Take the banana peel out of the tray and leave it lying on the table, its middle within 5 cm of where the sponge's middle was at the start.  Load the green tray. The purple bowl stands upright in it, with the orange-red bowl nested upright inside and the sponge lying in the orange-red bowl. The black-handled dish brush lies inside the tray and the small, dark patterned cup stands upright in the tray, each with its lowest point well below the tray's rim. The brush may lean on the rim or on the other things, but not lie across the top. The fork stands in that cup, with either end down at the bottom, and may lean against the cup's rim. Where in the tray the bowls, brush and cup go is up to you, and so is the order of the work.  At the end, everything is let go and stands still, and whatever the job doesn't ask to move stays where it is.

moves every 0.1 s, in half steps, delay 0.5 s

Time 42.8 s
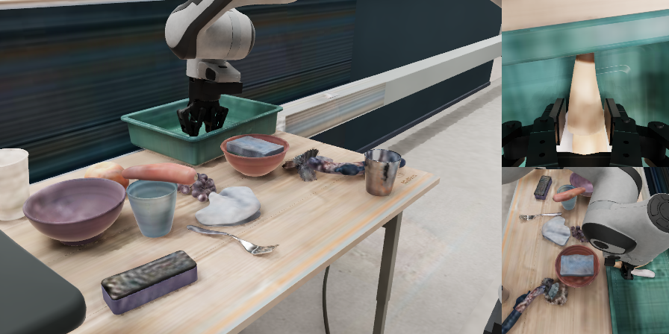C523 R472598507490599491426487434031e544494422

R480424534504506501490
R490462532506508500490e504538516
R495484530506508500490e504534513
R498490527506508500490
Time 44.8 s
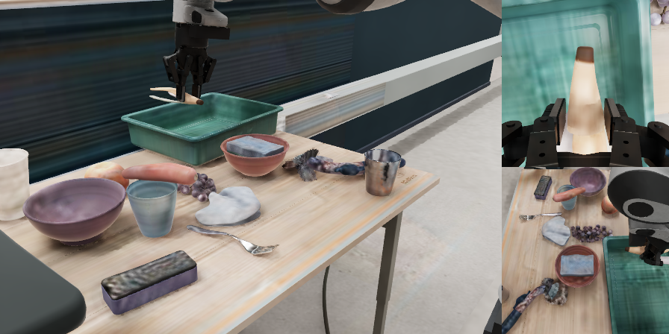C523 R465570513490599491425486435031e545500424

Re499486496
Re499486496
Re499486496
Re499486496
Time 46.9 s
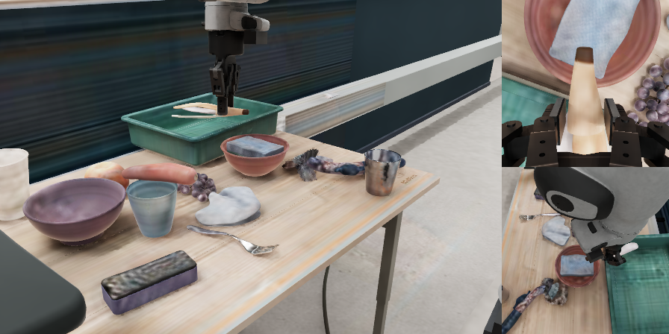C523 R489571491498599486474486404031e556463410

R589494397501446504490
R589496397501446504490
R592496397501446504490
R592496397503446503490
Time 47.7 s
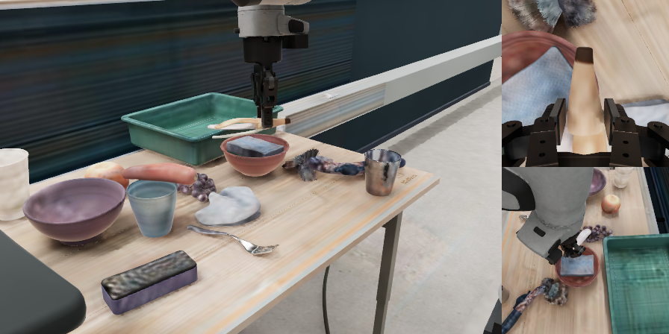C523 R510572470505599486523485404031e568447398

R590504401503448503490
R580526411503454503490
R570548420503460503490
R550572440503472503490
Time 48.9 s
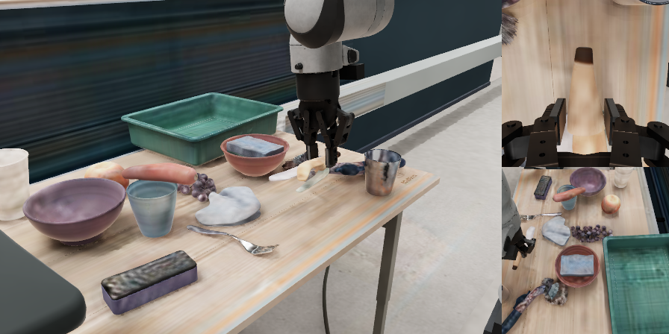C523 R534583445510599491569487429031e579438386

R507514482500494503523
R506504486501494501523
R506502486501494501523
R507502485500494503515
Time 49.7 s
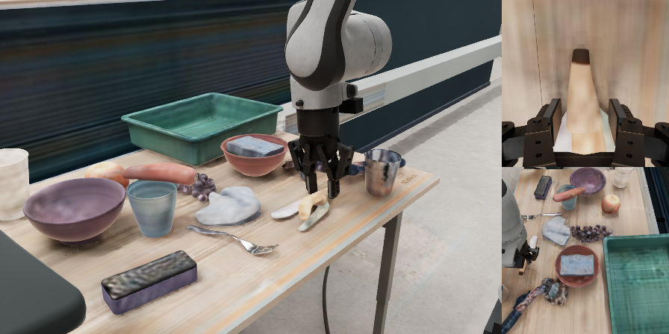C523 R535597444511599490570486430045e572443394

R504494496
R501492499
R497492500
R497494500
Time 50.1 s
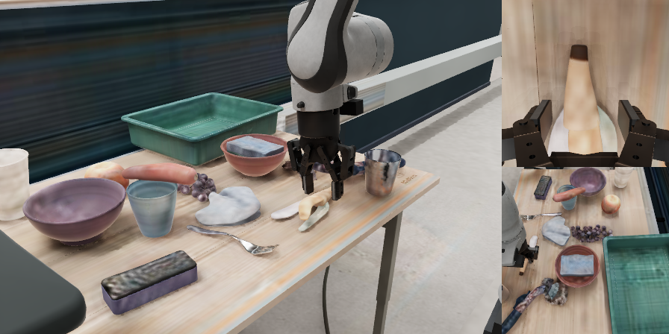C523 R535598442510599491572486432054e572443394

R499470499
R501446499
R503416497
R501394496
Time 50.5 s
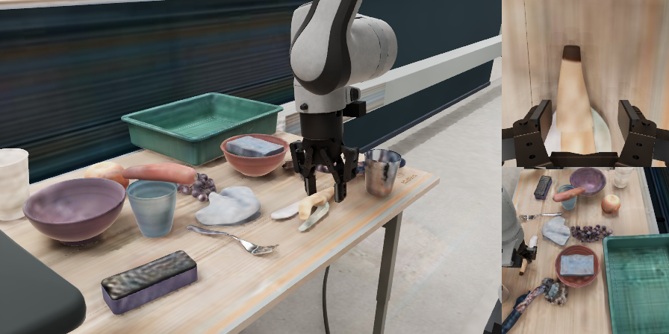C523 R536598442510599491572486432054e572443394

R508380500
R515376504
R532400522500500500495
R549424539500502500495
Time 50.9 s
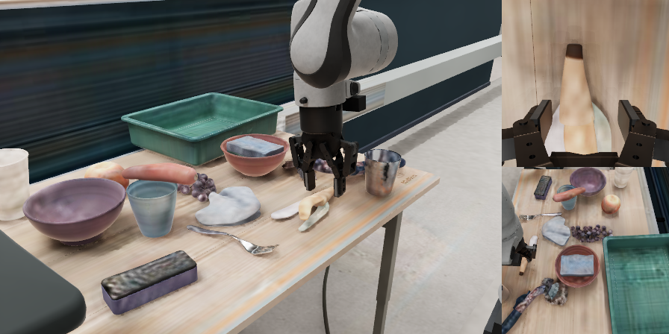C523 R535594442509599491572487432054e575441391

R542460535499502499495
R552482545497500497495
R554492553496500496495
R561494566497500494491
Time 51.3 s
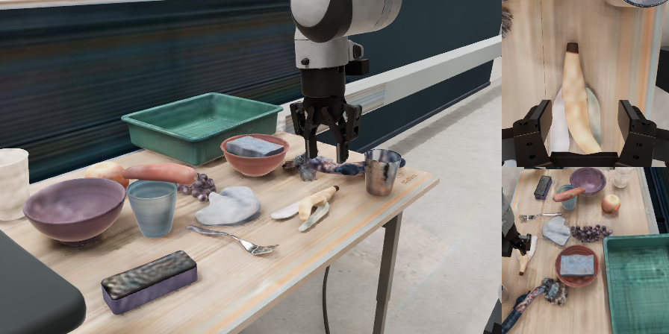C523 R536577443509599491572487432053e583436381

R561492572499500496495
R546494561
R536504554496498496496
R529514547496498496500
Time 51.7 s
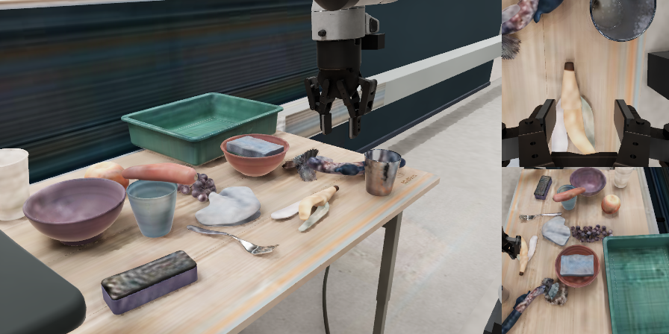C523 R543569448508599492572489431046e589434375

R526520544497498494500
R525524543496500493500
R519524540497500494500
R512528536497500494500
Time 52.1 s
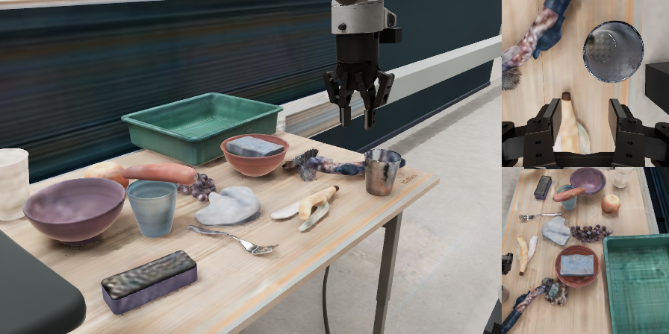C523 R552567456507599492572489431039e591434376

R507530533
R504532530
R502534528
R504534527
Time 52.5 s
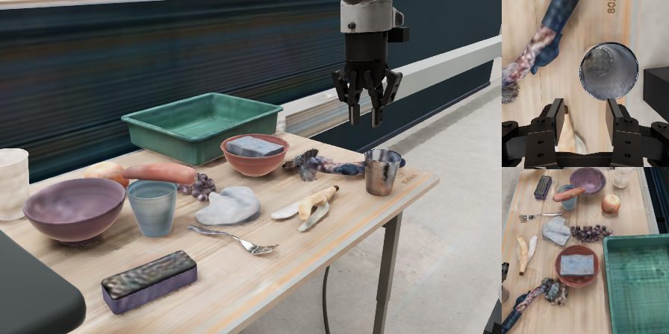C523 R556568459508599492572489431035e591435377

R504530527
R504526527
R502520525
R501516524
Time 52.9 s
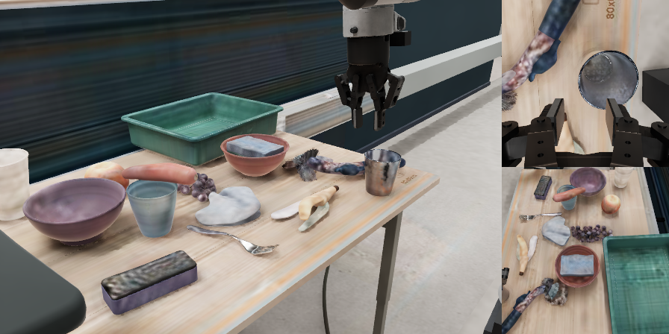C523 R557570460508599491572488431035e590435379

R501514524
R501514524
R500514523
R498514518
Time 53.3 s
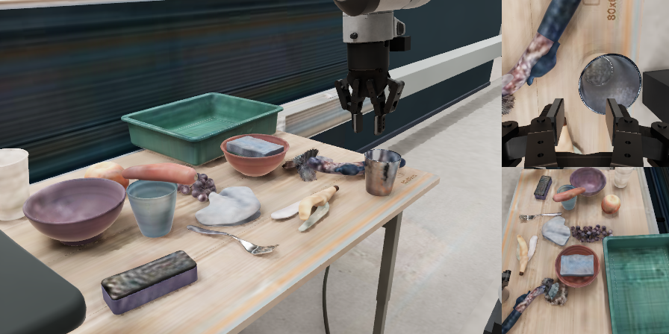C523 R558572460508599491572488431035e589435381

R496510510
R496504501
R497498497
R497494494
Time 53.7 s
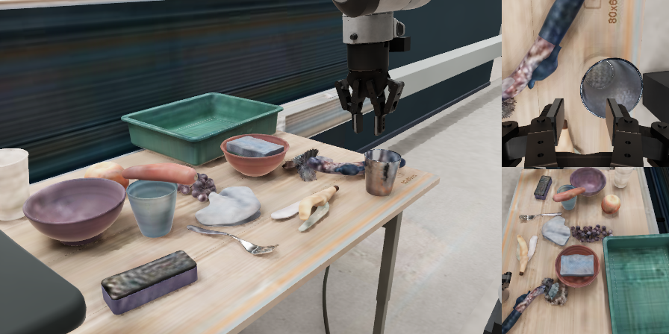C523 R558572462509599491571488431035e589436383

R497492494
R499492496
R500492494
R501492496
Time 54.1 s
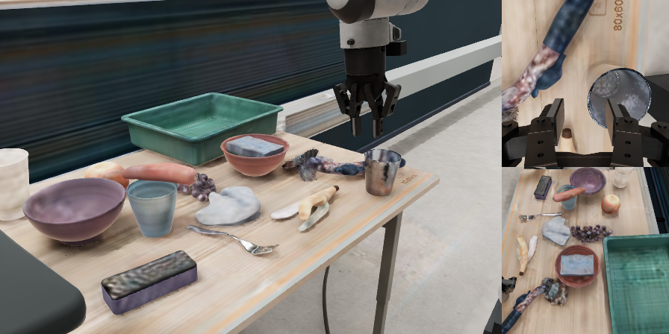C523 R558575464510599491571486431035e587437386

R501492496
R501494496
R502496493
R502498493
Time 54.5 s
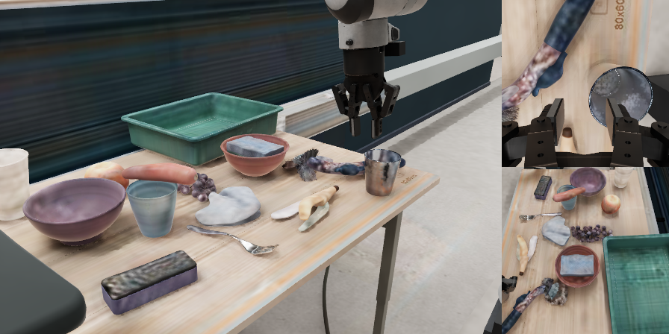C523 R558575464510599491572486432035e587437386

R503500492
R503502492
R503502492
R502500493
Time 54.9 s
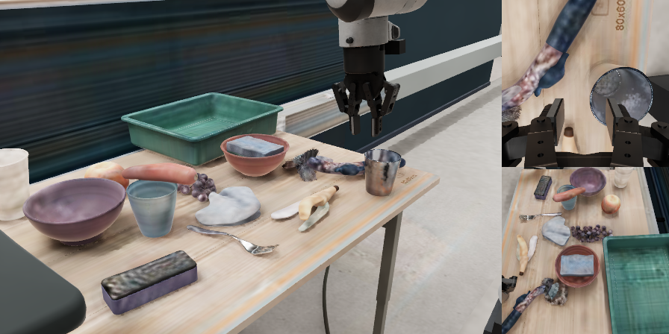C523 R558574464510599491572487432035e587437385

hold
hold
hold
hold
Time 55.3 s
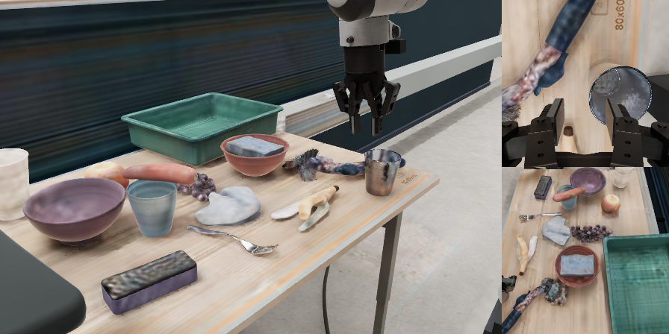C523 R558574464510599491572487432035e587437385

hold
hold
R500530494
R502560487
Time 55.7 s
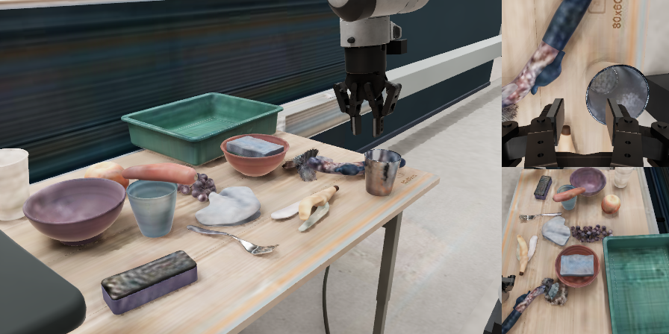C523 R558574463510599491572487432035e587437385

R500564489
R500570494
R499570501
R497560508
R496550510
R496536510
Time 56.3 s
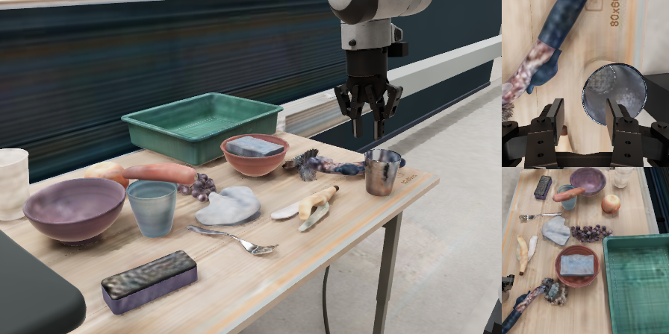C523 R559576461510599491572486432035e587437385

R494526511
R494520511
R493516513
R493516513
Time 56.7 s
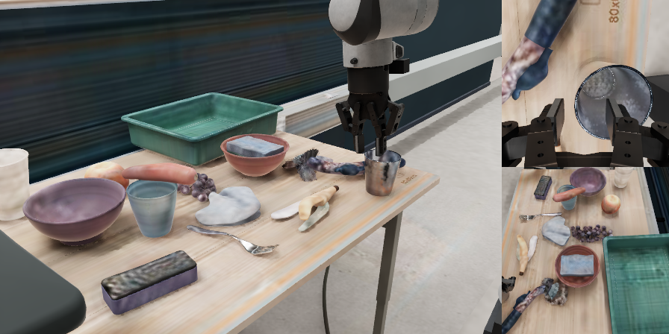C523 R560583460510599491572486432035e585438389

R493516513
R494516511501502501465
R494514508500502500465
R496510507499502501467
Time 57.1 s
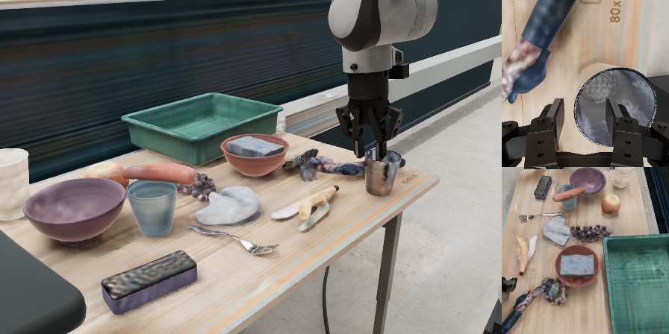C523 R560585459511599490572486432035e584439390

R496504507499502501483
R496500504499500501495
R497500503499500501495
R499500501499498501495
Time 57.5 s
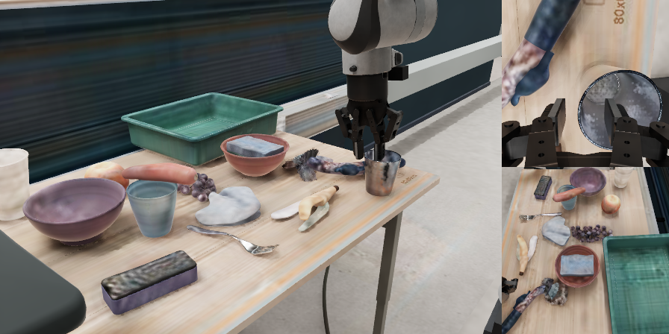C523 R559586460510599491572487432025e583439391

hold
hold
hold
hold
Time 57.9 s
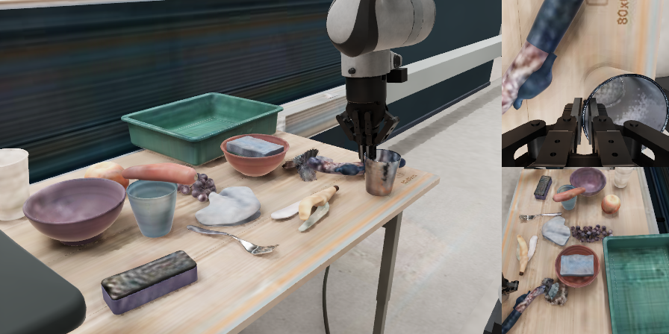C523 R559587461510599491571487431005e583440392

R503470497
R503440497
R503404497
R504372499
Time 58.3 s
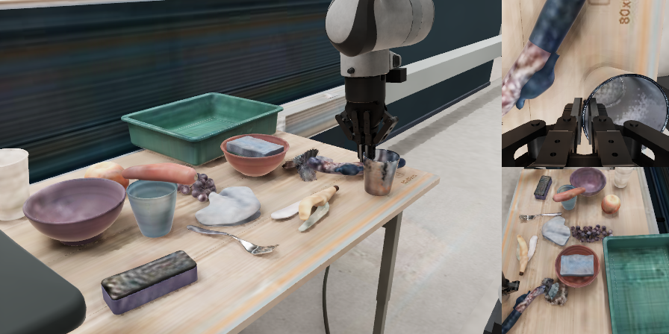C523 R559587461510599491571487431005e583440392

R504380496
R507400493
R511436489
R514464489
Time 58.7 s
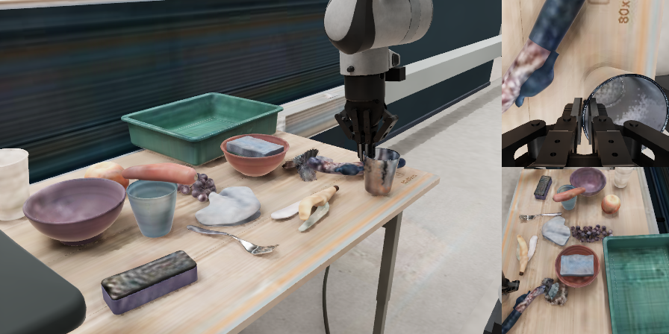C523 R558585461510599490572486432005e583439391

R516482487
R516488487
R516488487
R516488490
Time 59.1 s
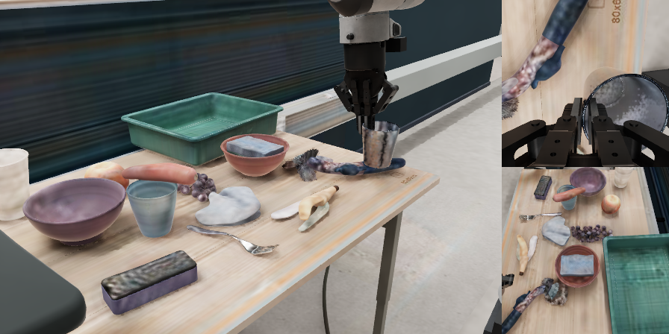C523 R557571462509599490572486431005e588436384

R516488490
R514488492
R510488493
R507492496
R503496497
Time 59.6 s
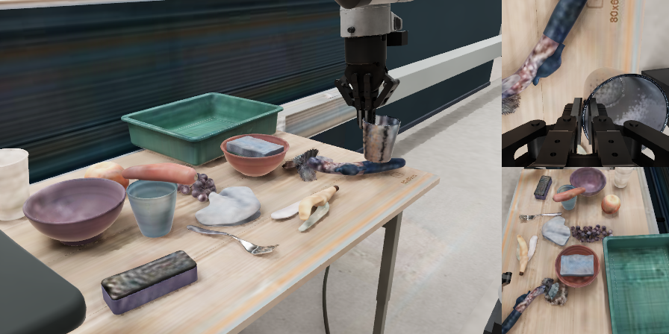C523 R557570462508599489572487432005e589436382

hold
R500504503
R499504504
R499504504
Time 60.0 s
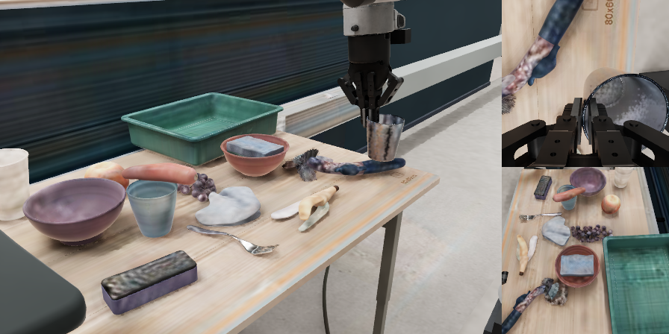C523 R559568461509599490572487432005e590435380

R497504503
R497504503
R497504503
R497504503
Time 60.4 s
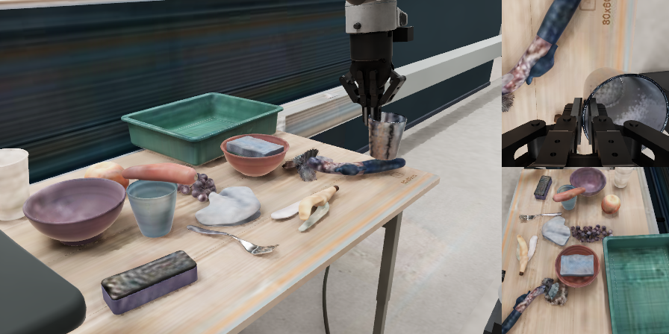C523 R559568461509599491572487432005e591435379

R497504503
R476502515500512497495
R452498528499524499495
R427496543499534499495
R407494551497540500495
R397496555497542503495
R393498554496544504495
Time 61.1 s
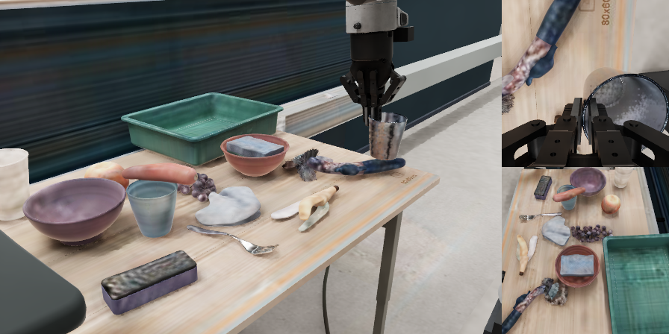C523 R559568461509599491571487431005e591435379

R395498552496546504495
R395496552494546503495
R396494554494546503495
R393494554494546506495
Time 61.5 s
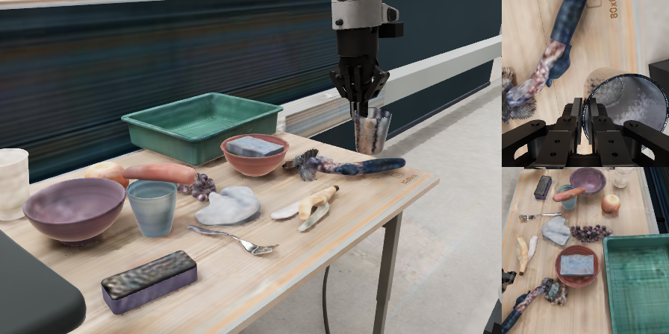C523 R552566465509599491559487420005e588436382

R393494554494546506495
R395494552494546506495
R395494552494546506495
R392492552494546506495
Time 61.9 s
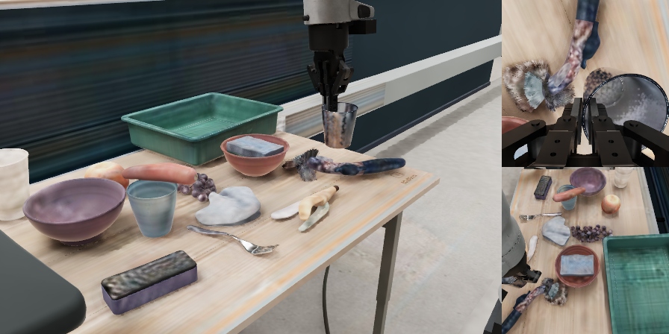C523 R539565472508599490539488409005e581439389

R392492552496544507495
R390492554496544507495
R392492552496544507495
R392492552494546506495
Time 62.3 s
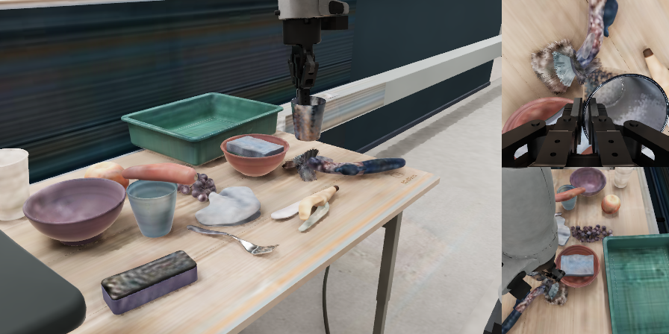C523 R527564480505599489516488402005e575443396

R392492552494546506495
R390490554496546507495
R392490555496544507495
R392490555496544507495
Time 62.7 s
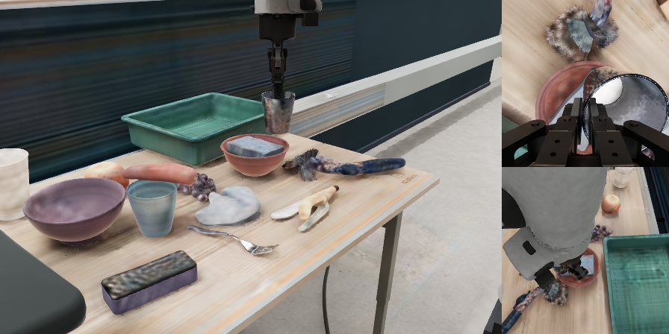C523 R514562487502599489493489401005e569448401

R393490557496544507495
R392490558496544507495
R392494558497544506495
R392500558497544506495
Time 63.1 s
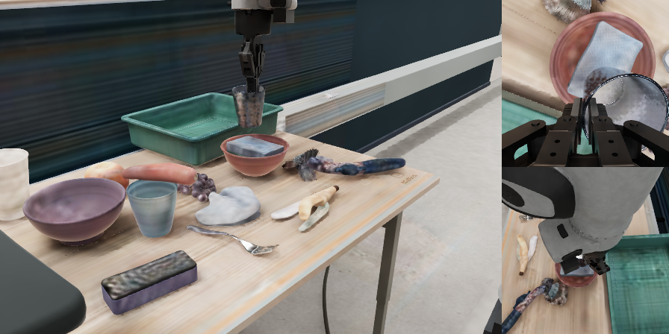C523 R501561494499599489470489405005e563455407

R405526548497536506495
R417550538496528507495
R442576523496518507495
R462590512496510507495
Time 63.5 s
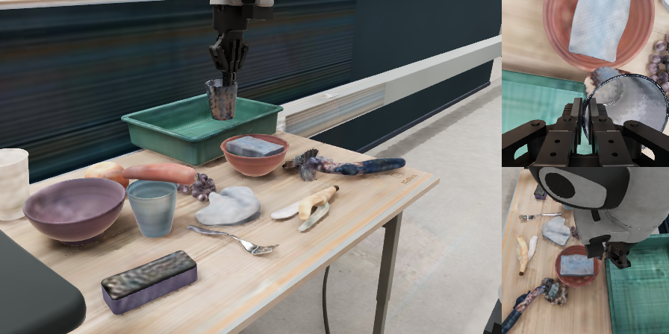C523 R488560501496599490448489415005e556464412

R473586507498504507495
R480574505500502508495
R482564504500502508495
R486550503498502510495
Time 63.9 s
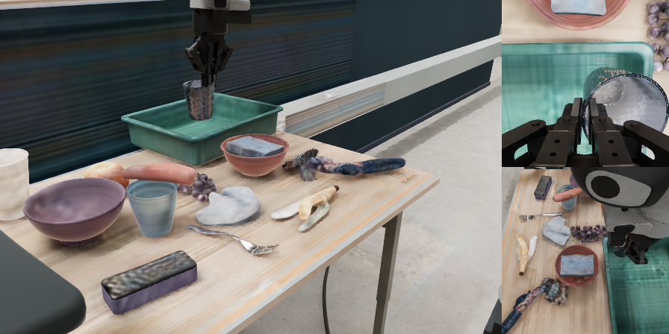C523 R477564506495599491433490426005e550475417

R489544503498502510495
R491532503498500510495
R491522503498500510495
R491510503497500508495
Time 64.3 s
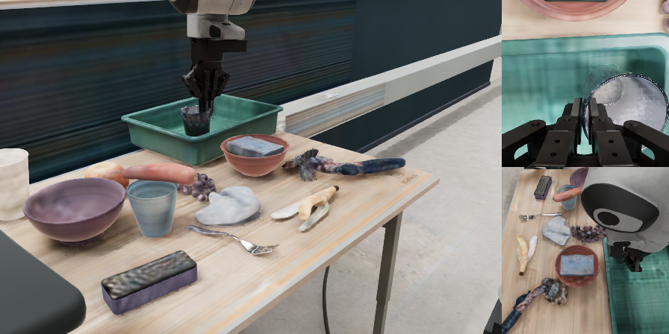C523 R476578507495599491432490428005e547483419

R490504501497500508495
R490504501497500508495
R490504501497500508495
R490504501497500508495
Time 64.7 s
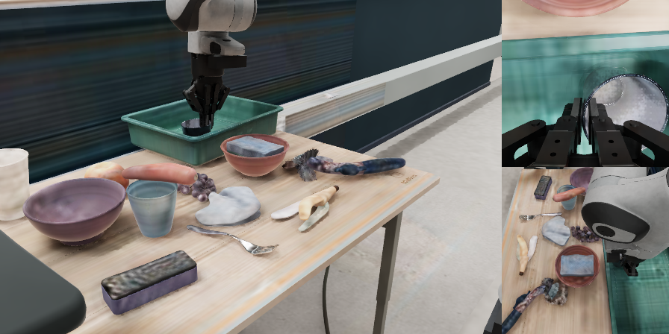C523 R476585507495599491431490428005e546486420

R490504501497500508495
R493504501498498507495
R494504503500496506495
R496502501500496506519
R497502500500498503519
R500502500501498501519
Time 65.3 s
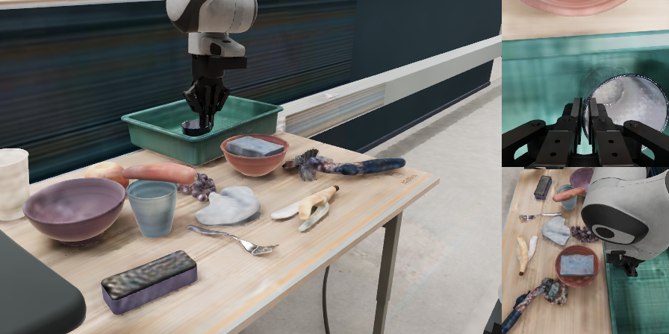C523 R476586507494599490430489429005e546487420

R501500499500500500507
hold
R501496499
R501496499
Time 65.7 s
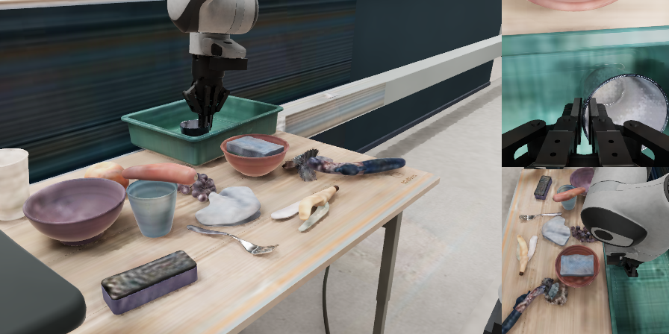C523 R475586508492599490431487429011e546487421

R501496499
R501496499
R501496499
R501496499
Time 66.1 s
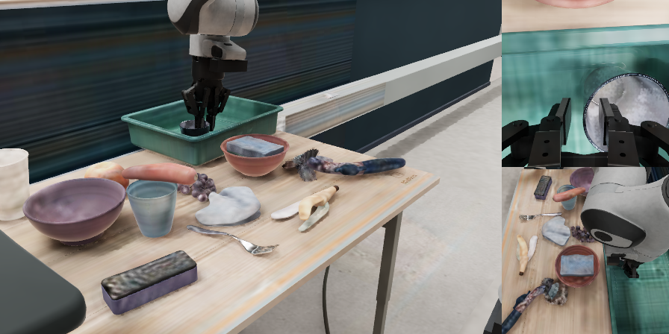C523 R474587508491599490432487428024e546487421

R503470500
R506442503
R508412503
R510390502
R527392493500494497500
R543402486500488494500
R571444476503478492505
R594480464503472489505
R608504456503468486505
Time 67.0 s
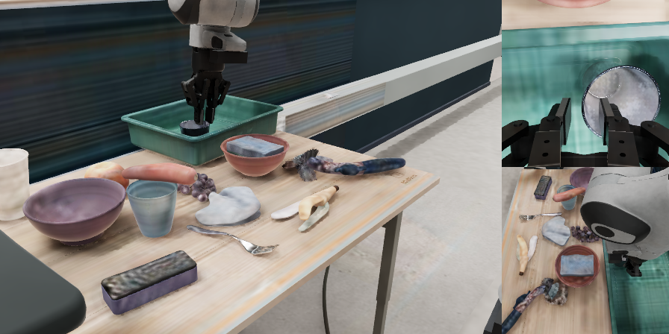C523 R474580508490599490432486428024e547484420

R612516455504466487500
R611516453506466489500
R608514453506466489500
R608510453506466489507
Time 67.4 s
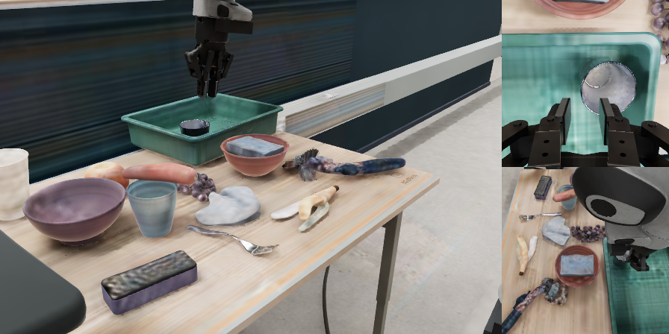C523 R478566508490599490436486424027e550476417

R608508453506464489507
R605506456507464490506
R605506456507464490500
R605506456507464490500
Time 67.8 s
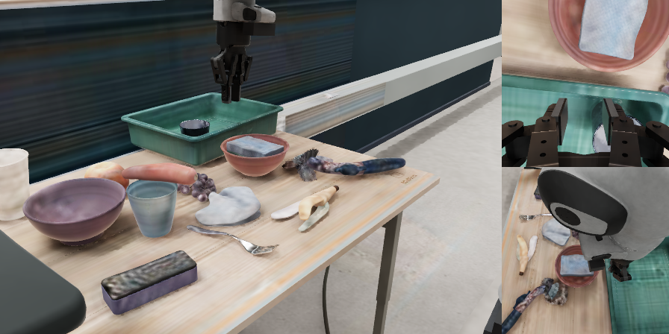C523 R492568503496599490449489415029e555466413

R604506458507464490500
R604506458507464490508
R602506459507464490508
R601506460507464493507
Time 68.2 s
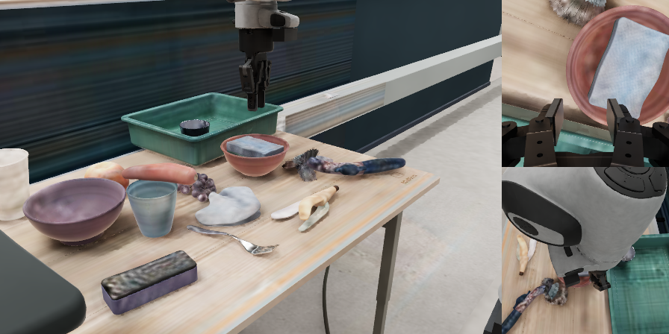C523 R506571497501600491463492407036e560458409

R601506460507464493500
R601506460507464493500
R601504460507464490500
R598504460507464490508
